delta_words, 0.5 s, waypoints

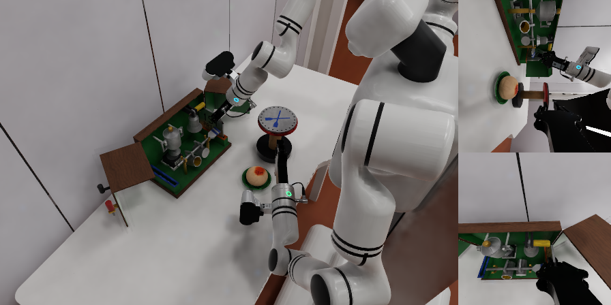R -40 741 780, -41 86 31, 60 0 80, 6. L 136 714 635, 4 0 100, 1 -100 0, 23. Camera 849, 0 76 66, 100 0 0

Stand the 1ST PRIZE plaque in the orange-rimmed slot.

R left 2 away 1 tipaway 0 close 6 L right 1 up 1 close 1
